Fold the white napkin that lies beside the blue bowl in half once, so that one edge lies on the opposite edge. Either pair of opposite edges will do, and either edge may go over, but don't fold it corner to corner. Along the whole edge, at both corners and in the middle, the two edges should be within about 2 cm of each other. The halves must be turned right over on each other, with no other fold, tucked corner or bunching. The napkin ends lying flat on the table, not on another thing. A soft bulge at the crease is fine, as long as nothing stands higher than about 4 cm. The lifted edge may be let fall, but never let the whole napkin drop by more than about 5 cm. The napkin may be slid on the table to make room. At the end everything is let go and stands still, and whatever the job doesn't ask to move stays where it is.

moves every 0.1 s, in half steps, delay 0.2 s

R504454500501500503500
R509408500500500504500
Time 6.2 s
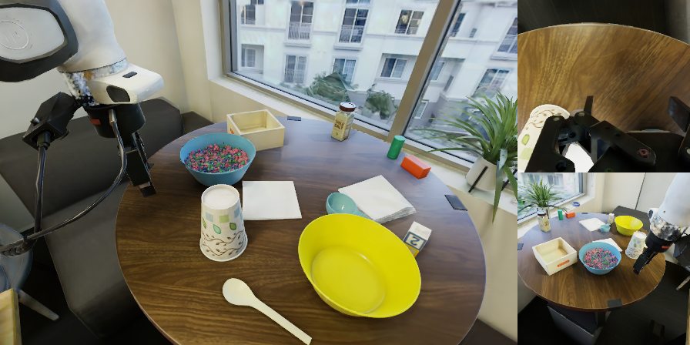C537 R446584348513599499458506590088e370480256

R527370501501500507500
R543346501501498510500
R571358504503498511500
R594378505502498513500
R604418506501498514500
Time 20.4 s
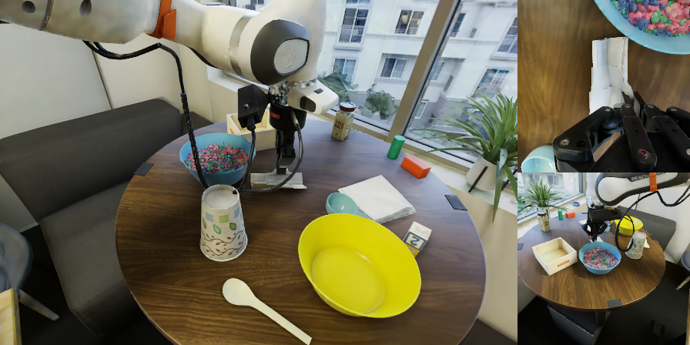C537 R512592374499600501495499600009e426506292

R505516516
R505516516
R505516516
R505516516
R505516516
R505516515
R504506505
R504498493
R504496489
R504494481
R504494477
R503492474
R501494478
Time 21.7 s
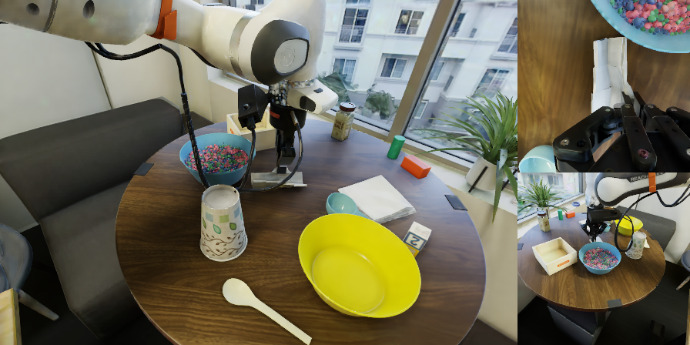C537 R512593375499600501495499600009e426507292

R499494481
R497494485
R496494486
R496494486
R496494486
R496494491
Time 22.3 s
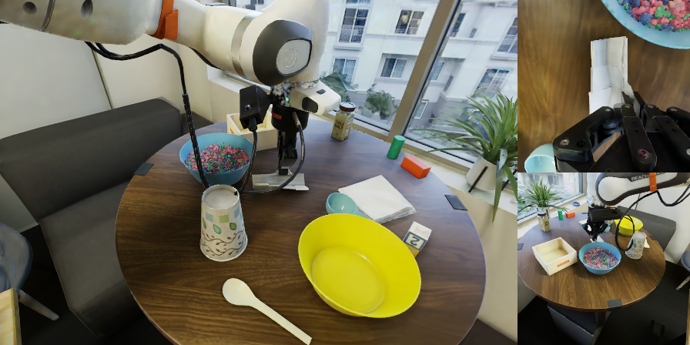C537 R513592373499600501496499600009e426506292

R497494494
R497494498
R497494501
R498496503
R500496504
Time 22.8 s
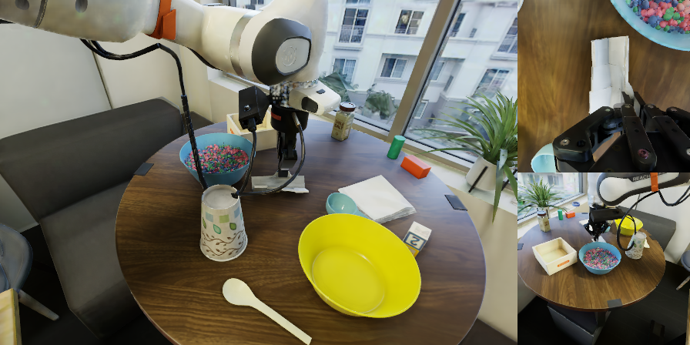C537 R513592371500600499495501600009e426505291

R500496504
R501496503
R502498504
R503498502
hold
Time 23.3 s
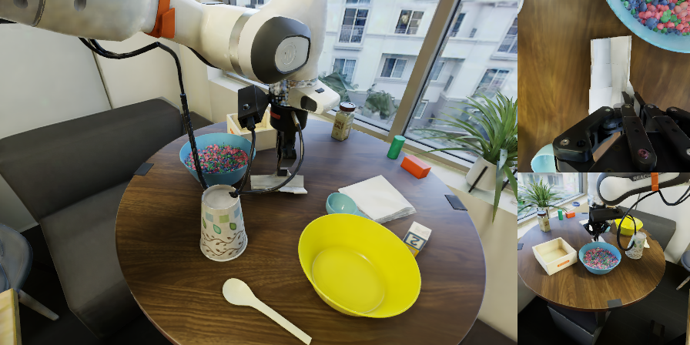C537 R512592371499600499496501600009e425505291

hold
hold
hold
hold
hold
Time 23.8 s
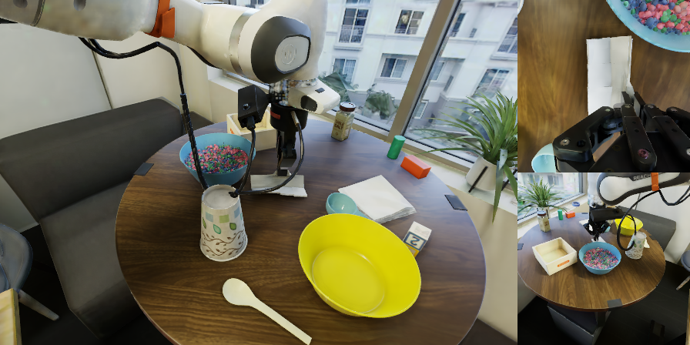C537 R512592371500600499496501600009e425505291

hold
hold
hold
hold
hold
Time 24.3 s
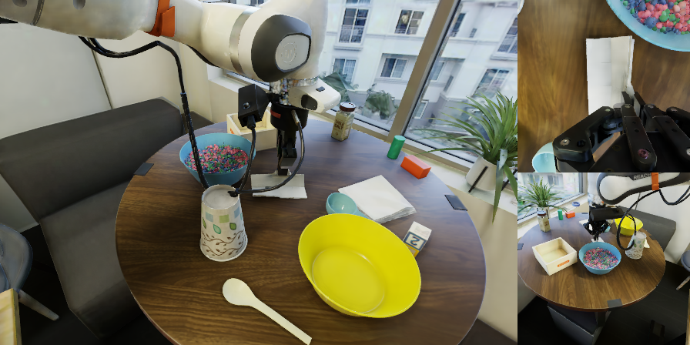C537 R512591371500600499496501600009e425505291

hold
hold
hold
hold
hold
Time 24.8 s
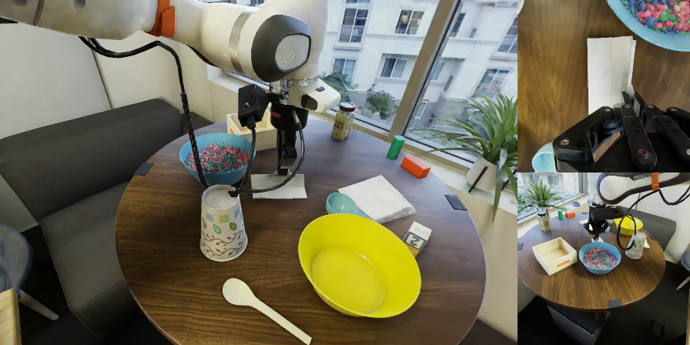C537 R512591371500600499496501600009e426505291

hold
hold
hold
hold
hold
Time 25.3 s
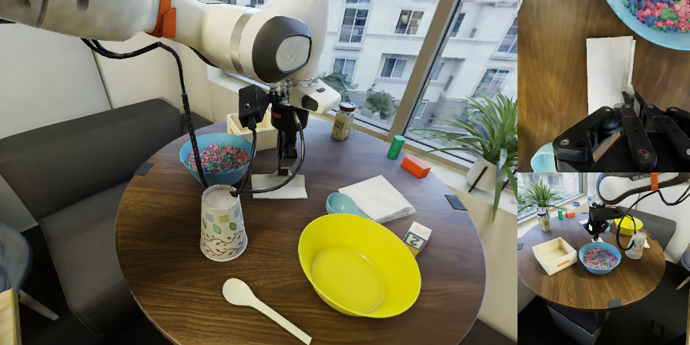C537 R513592372500600499496501600009e426506291

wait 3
R498500499500498500514
R498498499500498500509
R498488499500498500527
R498476499500498500525
R497442498500500500534
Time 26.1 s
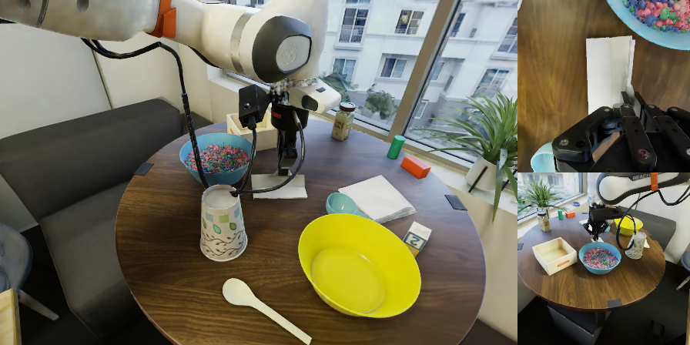C537 R513592372500600499496501600015e426506291

R494410494500500500525
R485380487500498500534
R475360479501498498525
R466364471503498499533
R459376467502498501525
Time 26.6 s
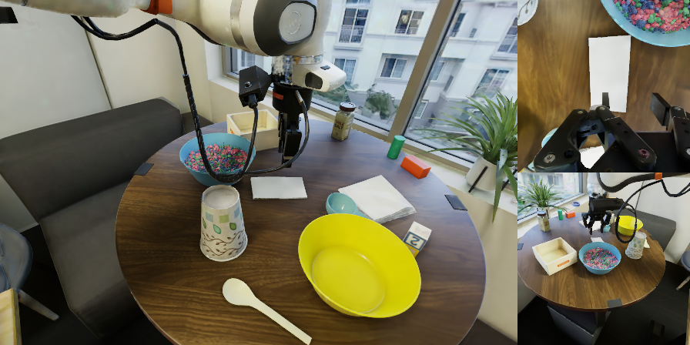C537 R512580371499600499496501600059e425504290

R465420473502498501516
R475460483503498502507
R483490493
R487508495
R489510496
